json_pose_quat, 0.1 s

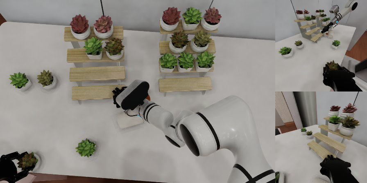R 432 55 56, 55 55 -63, 71 -70 0, 7. L 193 341 59, 41 -58 -71, -82 -58 0, 43. Camera 150 -3 850, 34 -2 -94, -1 -100 2
{"right": {"position": [0.432, 0.055, 0.056], "rotation": [0.165, -0.834, -0.347, -0.396], "gripper": 0.007}, "left": {"position": [0.193, 0.341, 0.059], "rotation": [0.176, 0.821, -0.424, 0.340], "gripper": 0.043}}

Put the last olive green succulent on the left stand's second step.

{"right": {"position": [0.426, 0.051, 0.049], "rotation": [0.161, -0.839, -0.348, -0.385]}, "left": {"position": [0.193, 0.339, 0.060], "rotation": [0.177, 0.819, -0.426, 0.340], "gripper": 0.000}}
